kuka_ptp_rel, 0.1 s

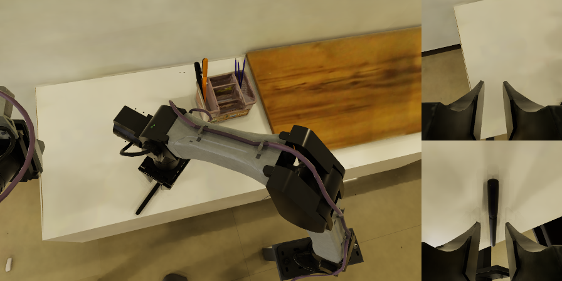R joints 51 125 95 -59 0 94, 235 38 26, 0 1 -100, -69 -73 -1, 32. L joints -12 57 49 -27 -2 -1, 298 249 201, 80 -14 -58, -18 -98 0, 24. Camera 65 18 737, 33 -16 -93, -19 -98 10

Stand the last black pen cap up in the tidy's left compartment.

R: PTP_REL {A1 -0.04, A2 0.69, A3 0.20, A4 -0.25, A5 -0.07, A6 -0.14}
L: GRIP(23.8)
